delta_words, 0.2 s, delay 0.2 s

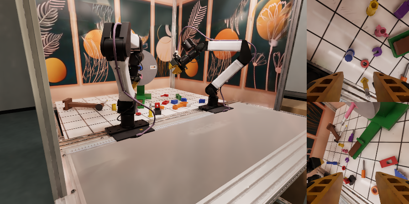R 126 90 1140, -78 62 7, 52 59 62, 47. L -131 176 904, -22 96 15, 41 -5 91, 42. Camera 328, 0 26 96, 100 0 0

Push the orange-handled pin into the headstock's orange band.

R right 24 down 63 near 51 tipaway 8 tipright 16 close 1 L left 5 down 2 near 16 tipnear 3 ccw 1 tipleft 1
